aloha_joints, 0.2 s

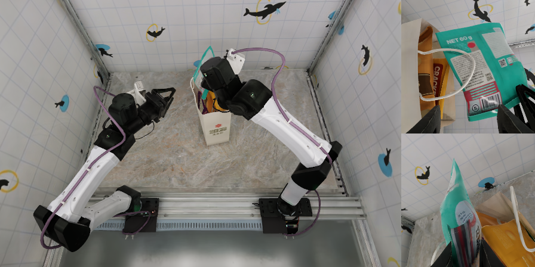R joints 52 96 115 -53 38 55, 345 -26 413, 89 14 -43, -10 -86 -49, 17. L joints -26 55 55 -9 14 -73, 298 122 364, 77 -62 -16, -4 -29 96, 44. Camera -174 0 943, 49 3 -87, 1 -100 -3
[-0.455, 0.968, 0.956, -0.163, 0.246, -1.269, 0.46, 0.911, 1.674, 2.009, -0.919, 0.657, 0.968, 0.18]

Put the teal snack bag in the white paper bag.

[-0.455, 0.968, 0.956, -0.163, 0.246, -1.269, 0.46, 0.931, 1.684, 1.948, -0.843, 0.748, 0.934, 0.15]
